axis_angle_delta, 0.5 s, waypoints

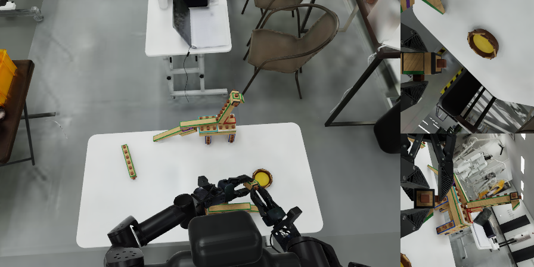R 340 -214 205, 90 40 -16, 30 -85 -43, 31. L 372 -193 198, 28 -86 -42, 70 -12 71, 43. Camera 7 38 1464, 45 -2 -89, -7 -100 -1

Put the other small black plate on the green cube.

right position: -0.7 -0.8 0.6; rotation: -0.81 0.44 -0.40 1.3; gripper: 0.0
left position: -0.5 -0.6 0.3; rotation: -0.49 0.43 -0.75 1.0; gripper: 0.0
